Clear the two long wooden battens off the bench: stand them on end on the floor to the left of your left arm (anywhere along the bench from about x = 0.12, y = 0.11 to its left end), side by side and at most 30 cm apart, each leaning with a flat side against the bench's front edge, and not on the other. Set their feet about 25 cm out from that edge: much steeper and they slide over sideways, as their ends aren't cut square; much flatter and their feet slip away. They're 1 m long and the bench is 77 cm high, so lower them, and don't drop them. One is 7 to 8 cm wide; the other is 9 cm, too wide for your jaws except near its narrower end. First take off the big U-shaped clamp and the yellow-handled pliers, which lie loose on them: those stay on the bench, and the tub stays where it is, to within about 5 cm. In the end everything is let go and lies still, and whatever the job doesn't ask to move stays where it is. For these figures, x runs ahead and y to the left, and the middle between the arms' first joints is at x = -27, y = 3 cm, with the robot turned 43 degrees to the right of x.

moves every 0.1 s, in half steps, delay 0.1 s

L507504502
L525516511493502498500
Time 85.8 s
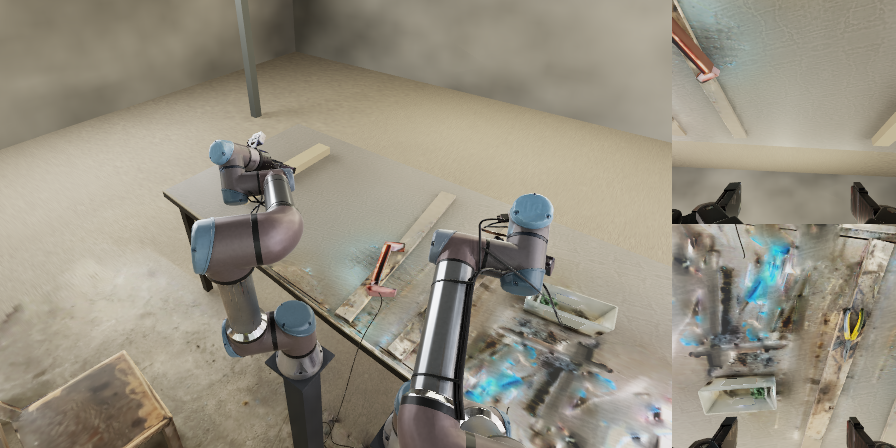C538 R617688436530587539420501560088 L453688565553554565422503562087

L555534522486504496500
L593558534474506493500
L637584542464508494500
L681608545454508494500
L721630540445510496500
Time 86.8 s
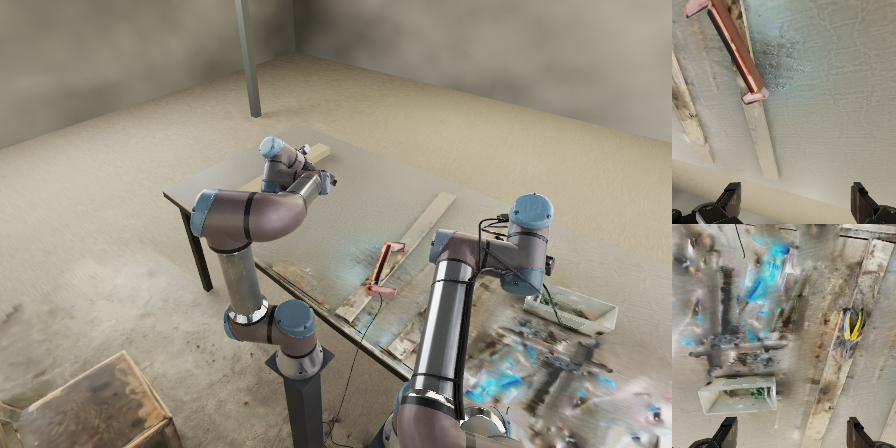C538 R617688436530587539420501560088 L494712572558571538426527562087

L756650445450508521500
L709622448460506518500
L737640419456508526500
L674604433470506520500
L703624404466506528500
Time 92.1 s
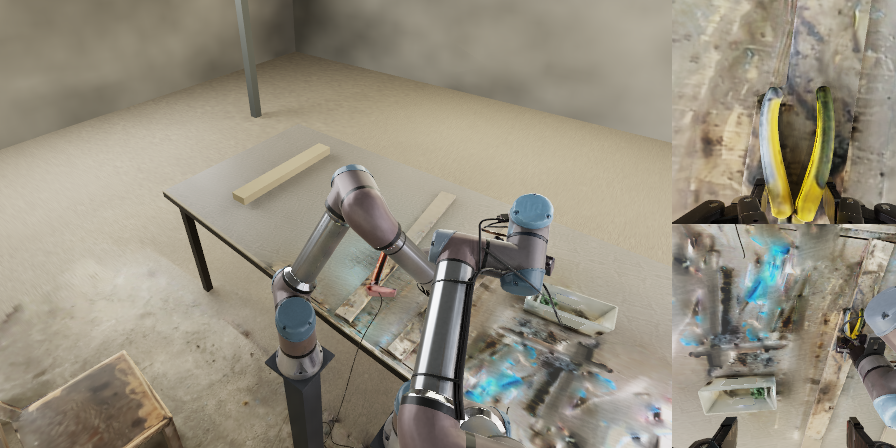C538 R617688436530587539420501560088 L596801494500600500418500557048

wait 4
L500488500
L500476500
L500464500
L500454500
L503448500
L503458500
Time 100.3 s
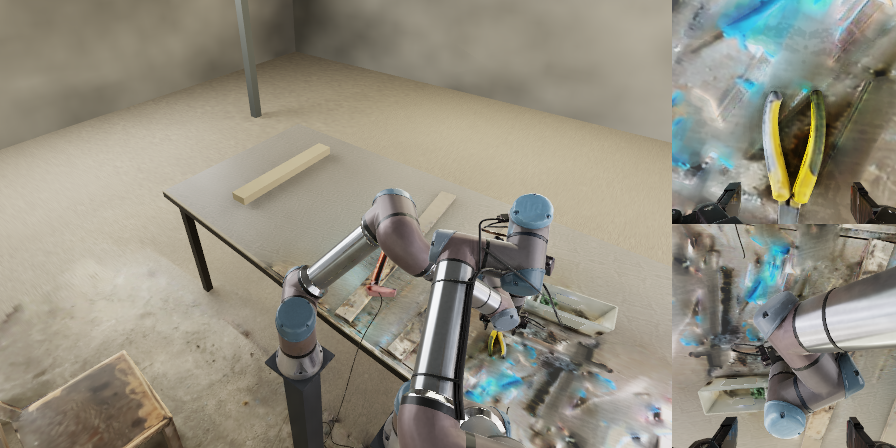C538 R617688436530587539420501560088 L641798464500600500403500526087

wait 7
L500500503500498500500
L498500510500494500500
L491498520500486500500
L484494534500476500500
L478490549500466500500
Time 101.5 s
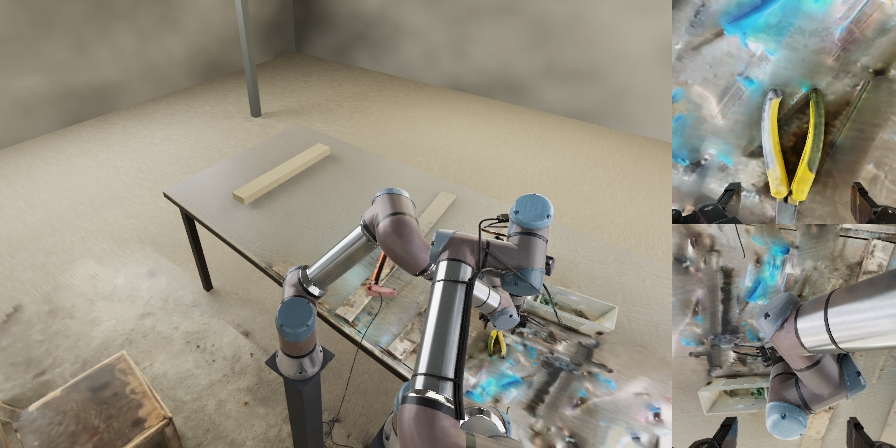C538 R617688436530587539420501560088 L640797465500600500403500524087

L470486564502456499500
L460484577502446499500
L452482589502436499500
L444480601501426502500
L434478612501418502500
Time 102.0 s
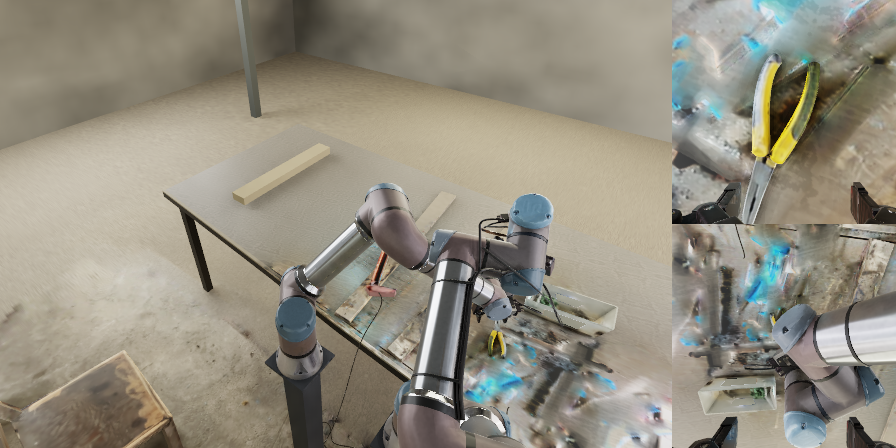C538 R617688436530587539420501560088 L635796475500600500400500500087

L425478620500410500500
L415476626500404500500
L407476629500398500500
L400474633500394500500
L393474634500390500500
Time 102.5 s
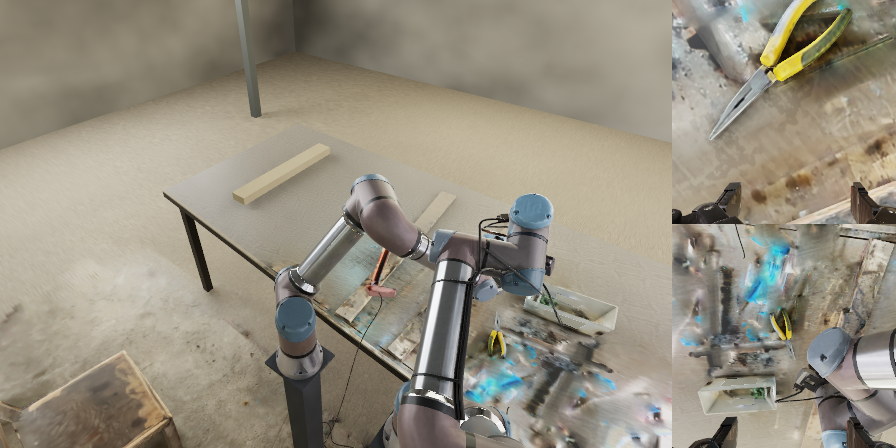C538 R617688436530587539420501560088 L624792493500600500411500455087

L386474632500386500500
L379474630500382500500
L371474626500380500500
L365476623500380500500
L361476618500378500500
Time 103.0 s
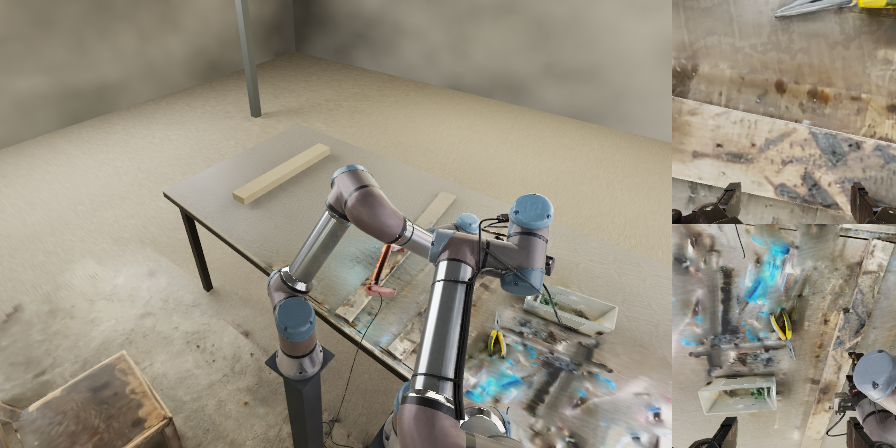C538 R617688436530587539420501560088 L605788514499600500457500410087

L358476611500378500500
L357478603500380500500
L356478596500382500500
L358480589501384502500
L359482581501386502500
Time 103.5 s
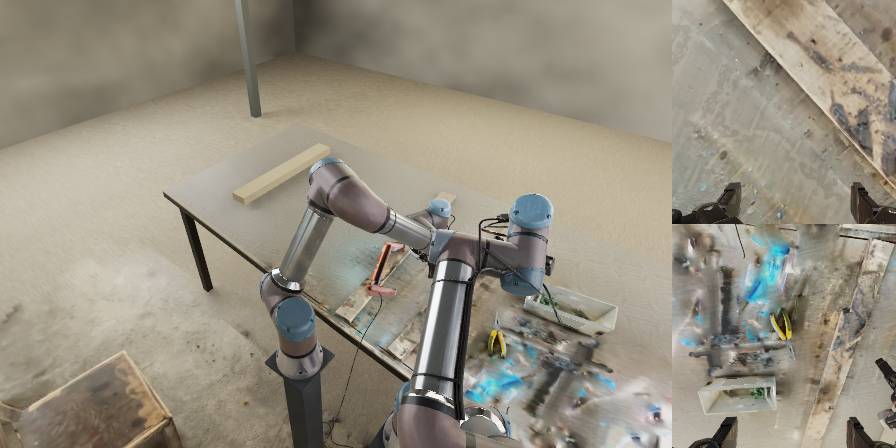C538 R617688436530587539420501560088 L586785529500600499512500401087

L361482574501390502500
L366484567502394499500
L372484559502400499500
L379486551502406499500
L388488544500414500500
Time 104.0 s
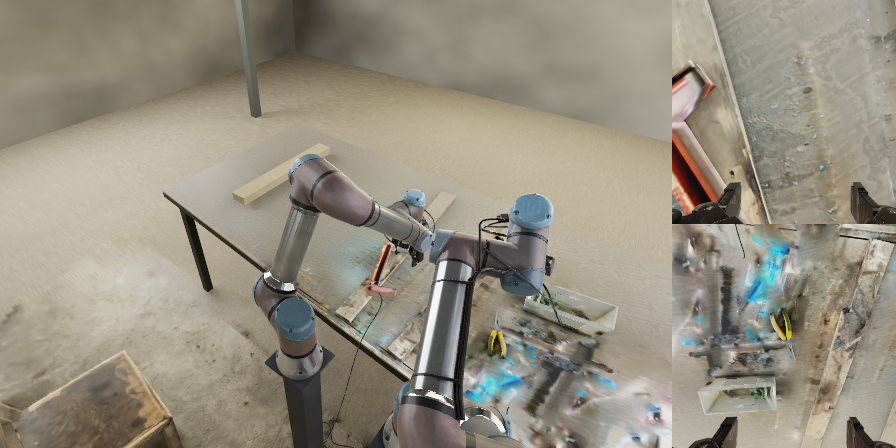C538 R617688436530587539420501560088 L565783540500600500563500423087

L397490536500422500500
L409490531500430500500
L420492525500440500500
L431494521500450500500
L446494516500460500500
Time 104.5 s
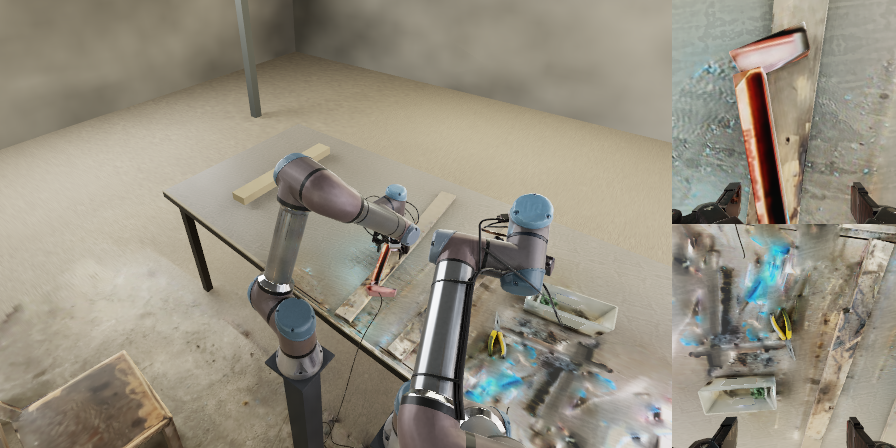C538 R617688436530587539420501560088 L550781545500600500588500453087

L462496511500470500500
L475496508500482500500
L485498504500490500500
L494498502
hold
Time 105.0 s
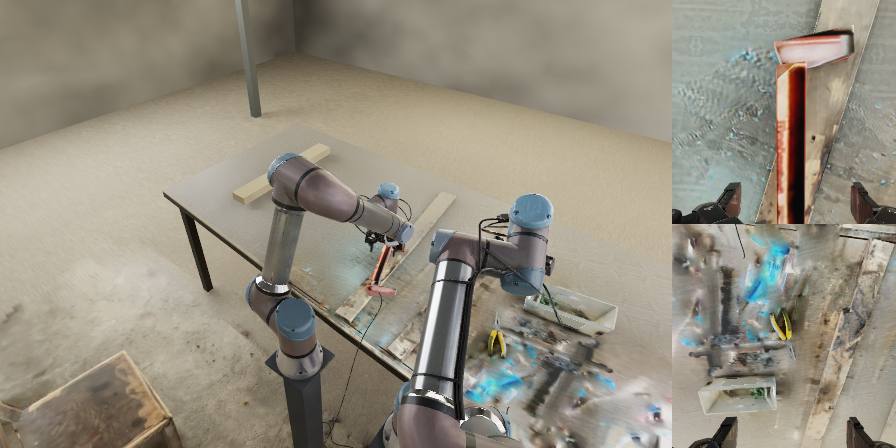C538 R617688436530587539420501560088 L545781547500600499594500466087

hold
hold
L499512498500498500471
L499524498500498500471
L497536497500498500471
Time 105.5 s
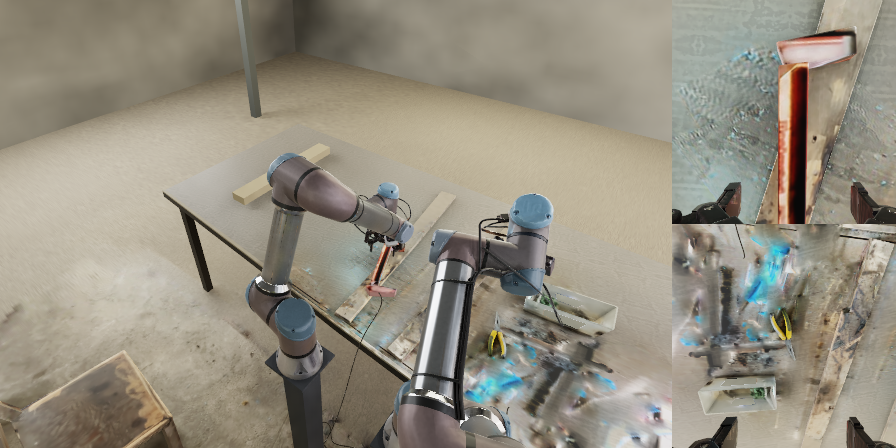C538 R617688436530587539420501560088 L545781547500600500595500468087

L497540497
L497544497500500500482
L499546498
L499548498
L500550500
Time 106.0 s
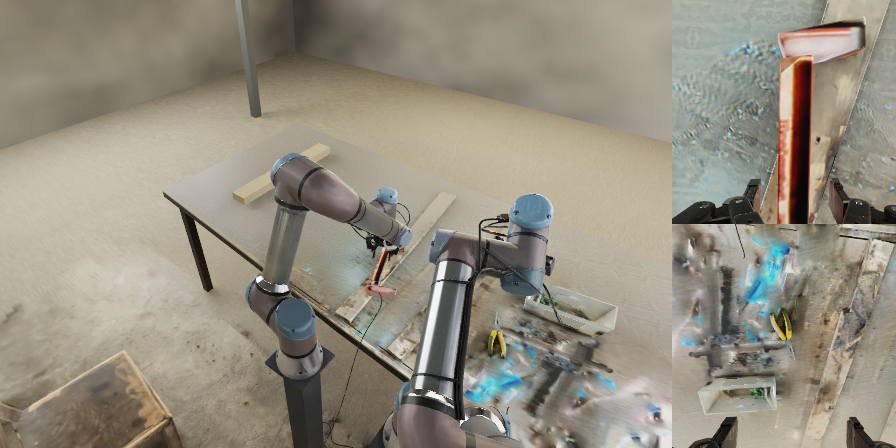C538 R617688436530587539420501560088 L544787546500600500595500468058

L500546500
L500546500
L500544500
L499544498
L499542498
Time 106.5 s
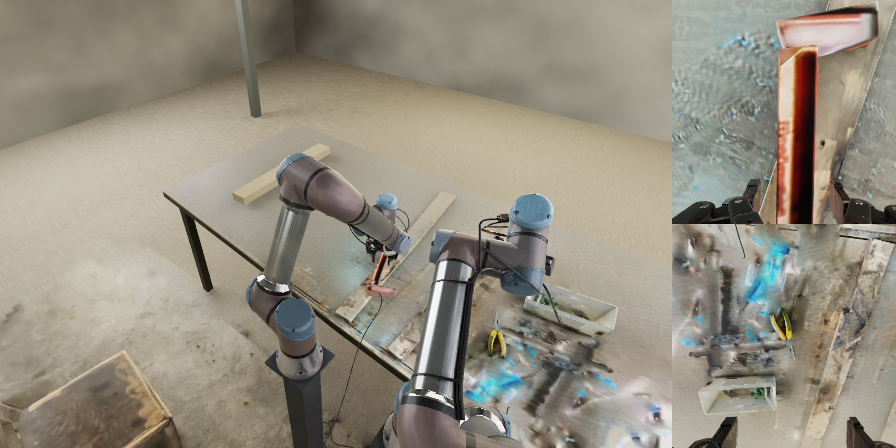C538 R617688436530587539420501560088 L544793546500600500595500468058

L499540498
L500538500
L500530500
L500520500
L500512500
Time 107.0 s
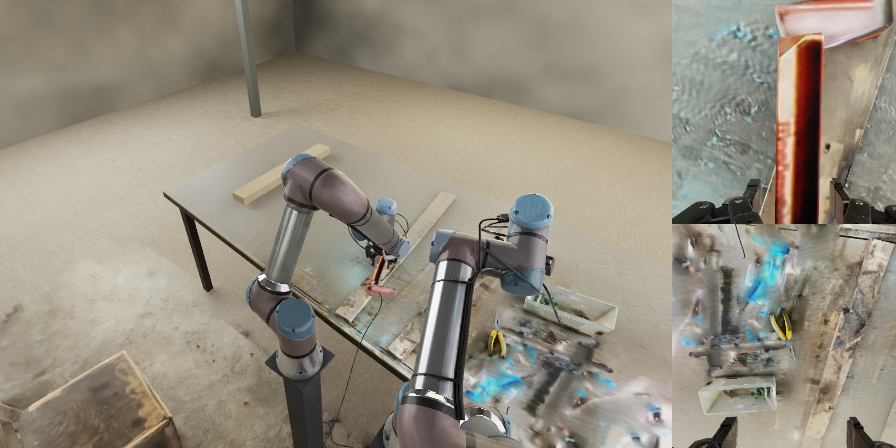C538 R617688436530587539420501560088 L544799546500600500595500468058

L500508500500500500460
L500506500500500500460
L499504498500500500460
hold
L499502498500500500460
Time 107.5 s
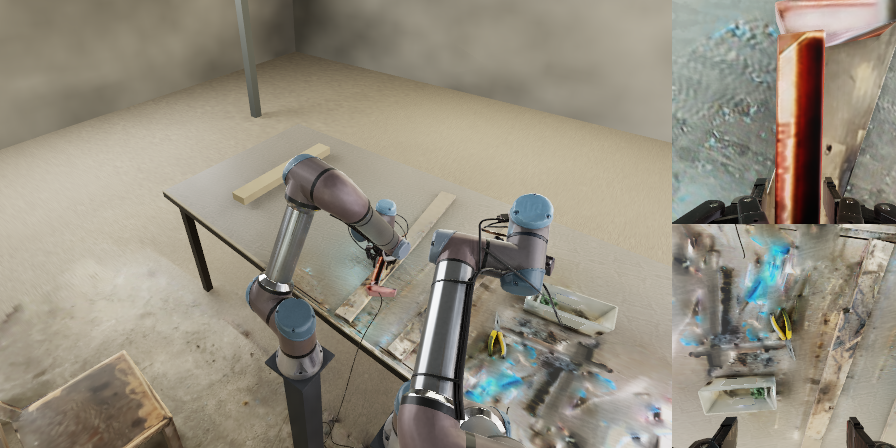C538 R617688436530587539420501560088 L544799546500600500595500468034

L500502500500500500466
L499496498500500500468
L497494497500500500468
L499494498500500500468
L500494500
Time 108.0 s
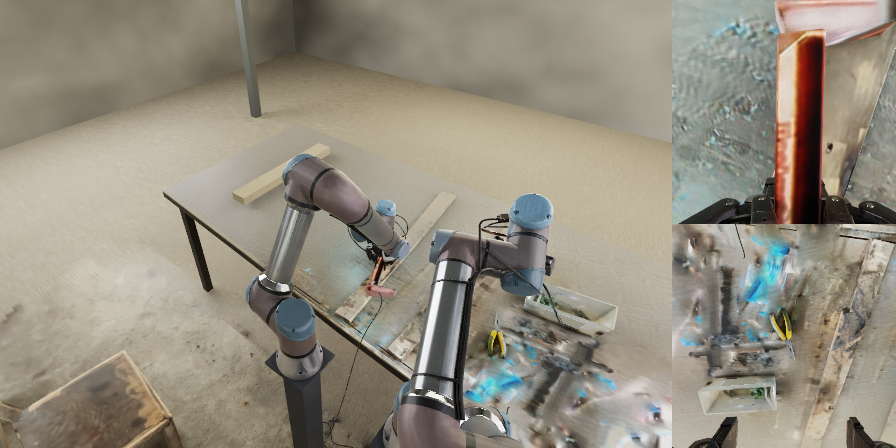C538 R617688436530587539420501560088 L544799546500600500595500468032

L500494500
L503494500
L503496500
L503486500
L501474502
L501464502
L501456502
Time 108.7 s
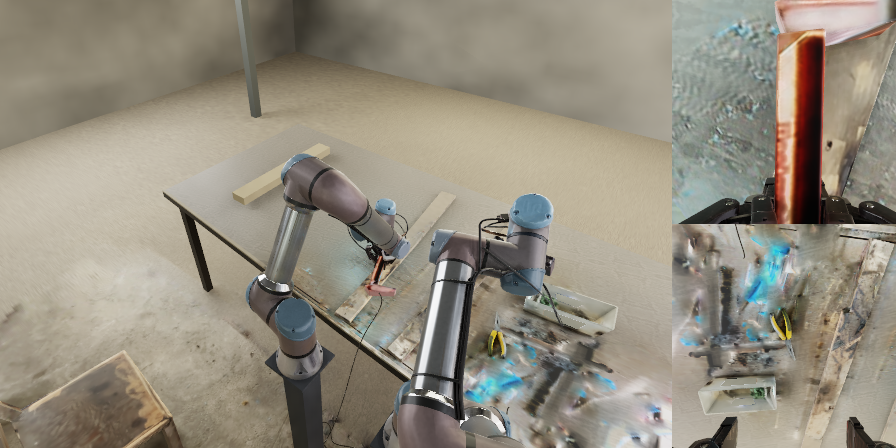C538 R617688436530587539420501560088 L544797546500600500595500468032

L501454502
L501464502
L500476500
L500486500
L500494500
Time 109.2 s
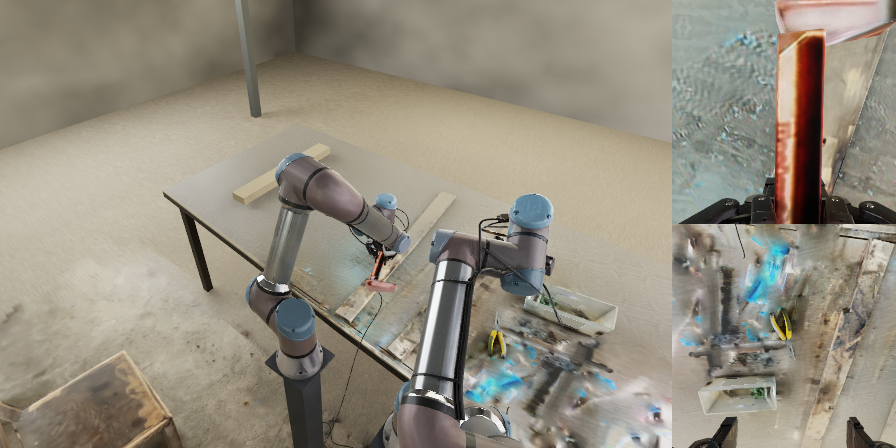C538 R617688436530587539420501560088 L544792546500600500595500468032

hold
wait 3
L505500512500502500490
L509500542500506500490
L514502585500512500490
L513506638498520501490
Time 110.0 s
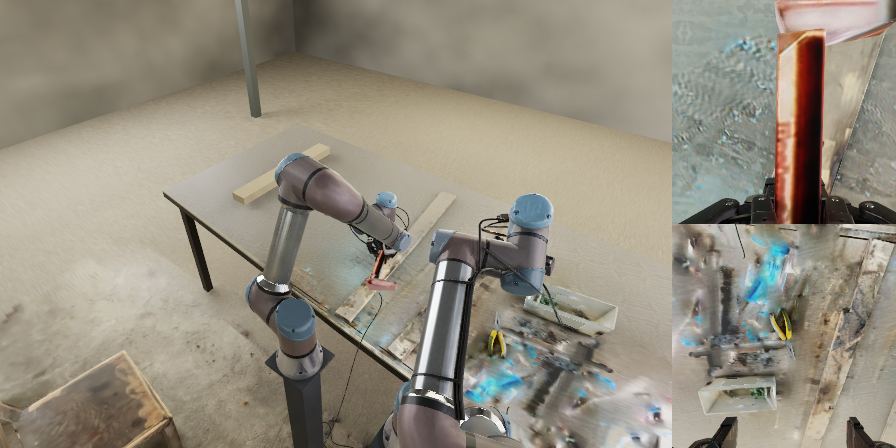C538 R617688436530587539420501560088 L544791548500600500595500467032

L508510688498528501490
L498516728498534501490
L479522757500536500490
L476520702500528500490
L460524705500530500490
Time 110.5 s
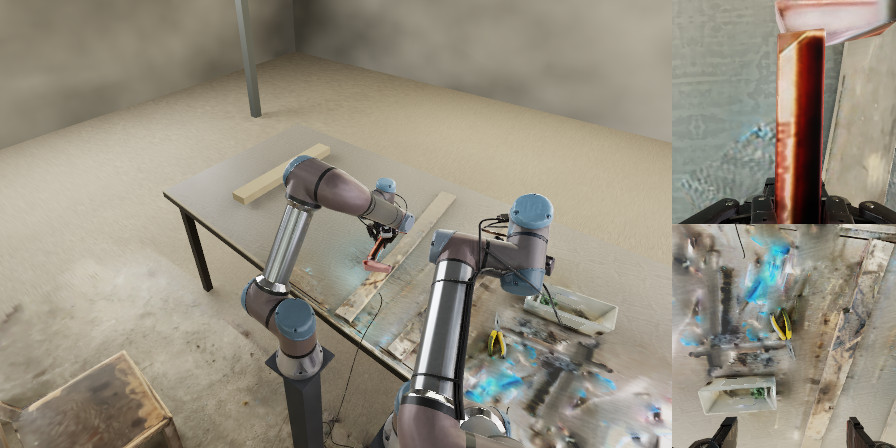C538 R617688436530587539420501560088 L545792580500600500588500453032

L445528697500530500490
L434530696500530500490
L428532677500528500490
L438526638500522500490
L456520591500514500490
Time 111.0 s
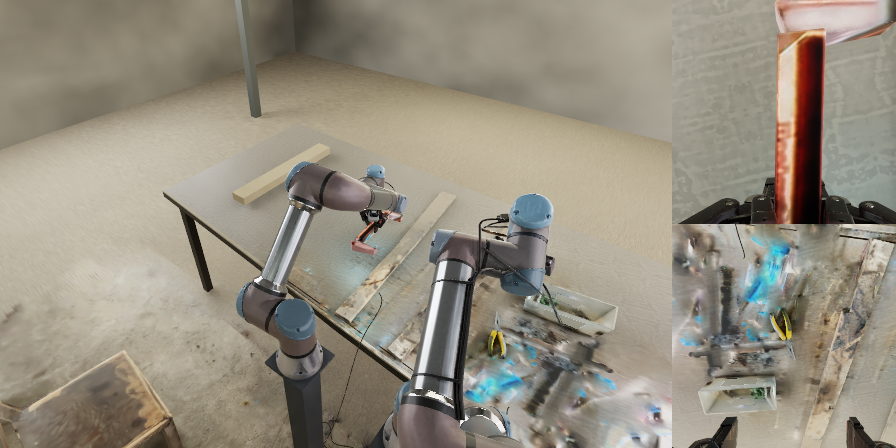C538 R617688436530587539420501560088 L538795605500600500581500441032

L473514551498508501490
L485510526
L492508512
L494506505
L497504503
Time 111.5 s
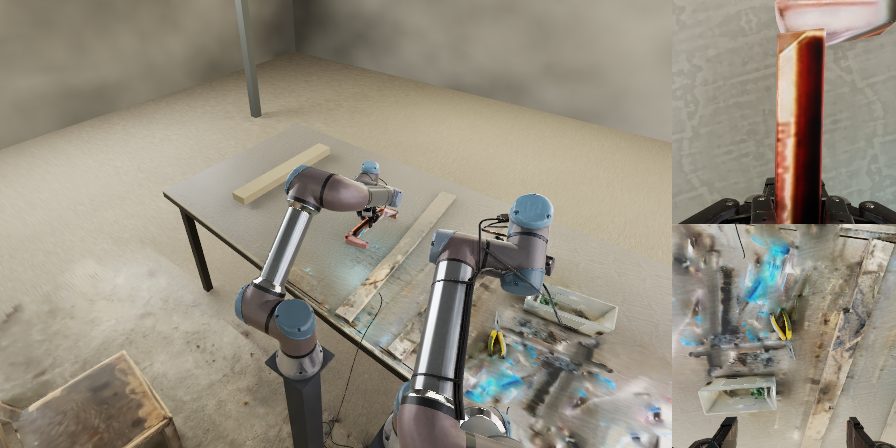C538 R617688436530587539420501560088 L534797614500600500578500438032

L497504500
hold
L499514498
L500524500
L500536500
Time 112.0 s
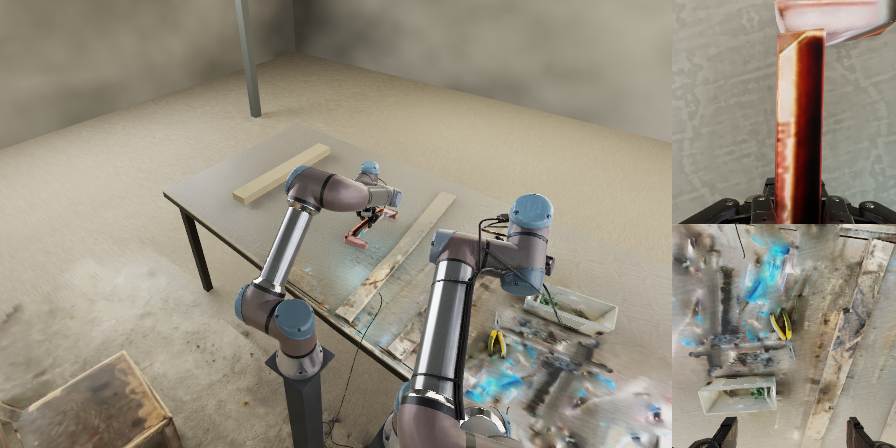C538 R617688436530587539420501560088 L534798614500600499578500438032

L502540499
L502532499
L502520499
L502512499502500499519
L502506499502500499519
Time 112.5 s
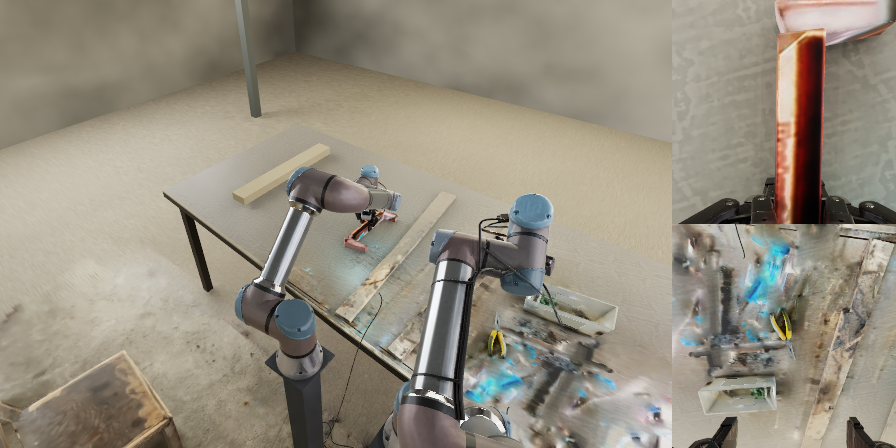C538 R617688436530587539420501560088 L534802614500600499578500438032

L502502499502500499519
L502502499500500500519
L502500499500500500517
hold
hold
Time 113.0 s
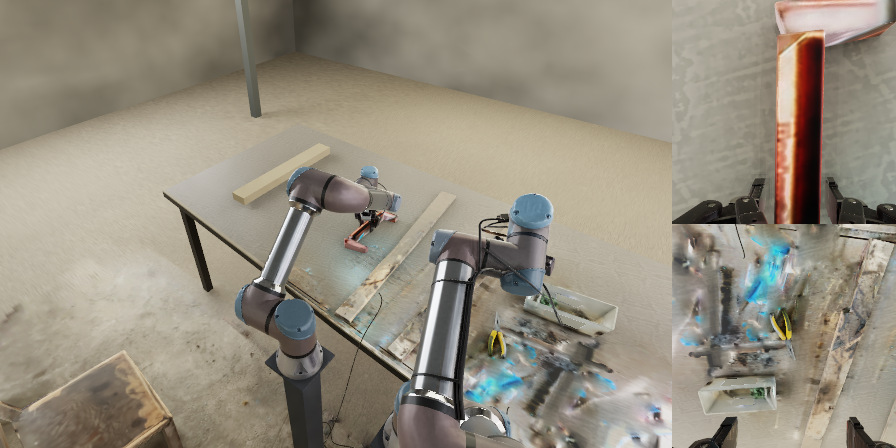C538 R617688436530587539420501560088 L534803614500600500578500438051

hold
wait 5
L498486501500500500537
L498474501500500500537
L498464501500500500537
L500456503500500500537
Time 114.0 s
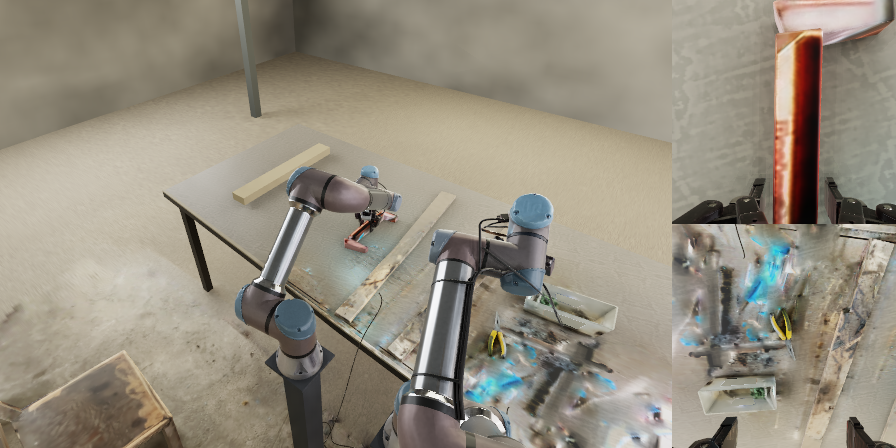C538 R617688436530587539420501560088 L534801614500600499578500438060

L500462503500500500527
L500460503502500499512
L498458501
L498456501
L498452501
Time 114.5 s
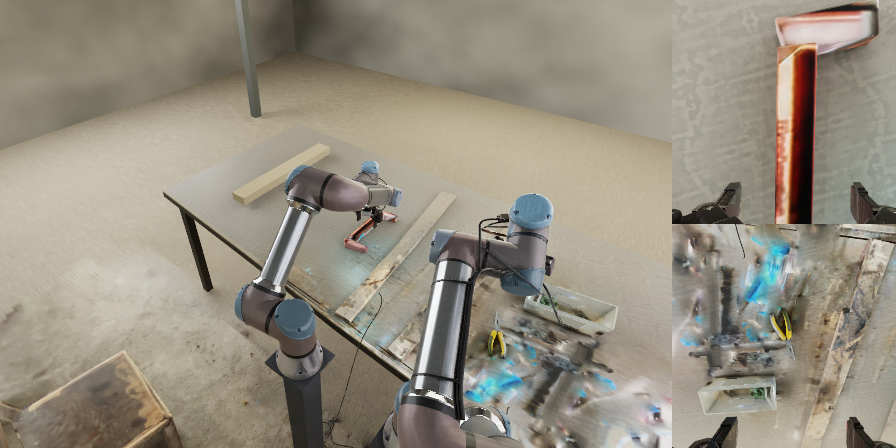C538 R617688436530587539420501560088 L534795614500600500578500438087

L498462501
L498472501
L500482503
L500490503
L500494503
